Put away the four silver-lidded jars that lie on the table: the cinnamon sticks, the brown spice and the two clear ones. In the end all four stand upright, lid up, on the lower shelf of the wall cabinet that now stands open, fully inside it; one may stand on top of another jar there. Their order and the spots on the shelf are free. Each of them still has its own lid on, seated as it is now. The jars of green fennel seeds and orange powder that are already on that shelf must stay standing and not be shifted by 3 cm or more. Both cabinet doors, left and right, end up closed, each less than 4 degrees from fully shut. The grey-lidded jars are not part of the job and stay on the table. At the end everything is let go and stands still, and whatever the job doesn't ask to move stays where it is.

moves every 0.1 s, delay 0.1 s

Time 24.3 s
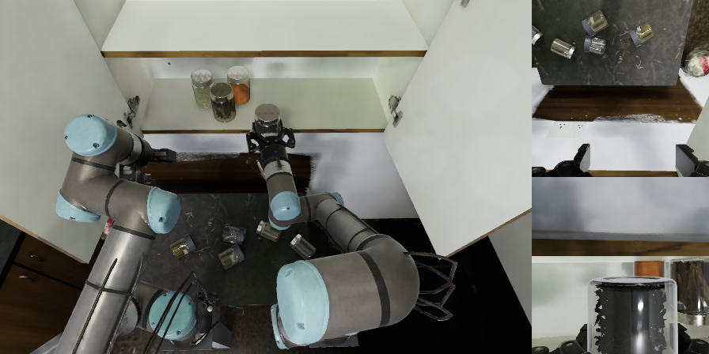C557 R503663411484499599401500484080 L423666372500588547400501498087

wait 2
R498501511
R497501522
R493503543
R491504559
R489505569
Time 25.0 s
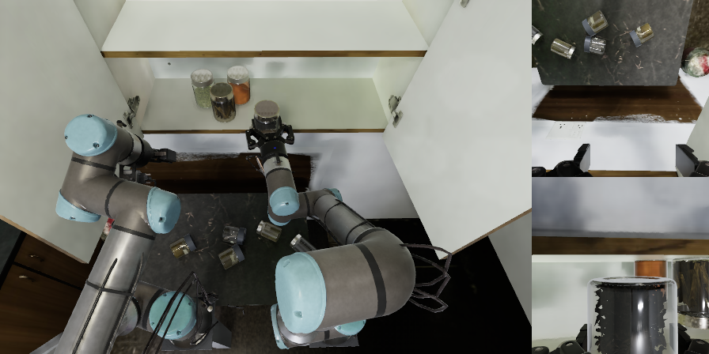C557 R503663416484499599401500484080 L423666372500588547400501498087

R489506573
R490508566
R491509558
R493511546
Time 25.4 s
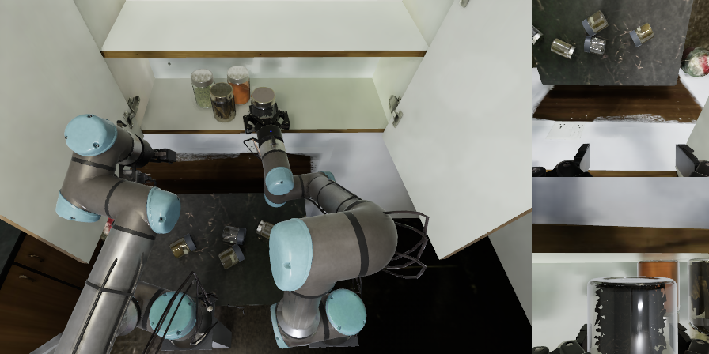C557 R500664432484499599401500484080 L423666372500588547400501498087

R494512536
R496513525
R497513516
R498510509
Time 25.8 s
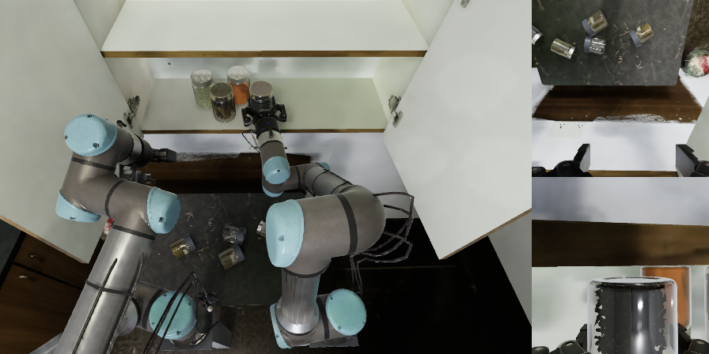C557 R499667442484500599401500484080 L423666372500588547400501498087

R499508505
R500504502500500500514
R500502501500500500508
R500501500500500500508
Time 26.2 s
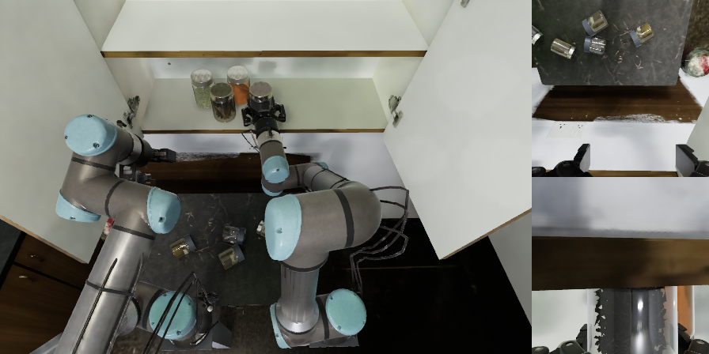C557 R498669443484500599401500484080 L423666372500588547400501498087

R500500500500500500508
R500500500500500500507
hold
hold
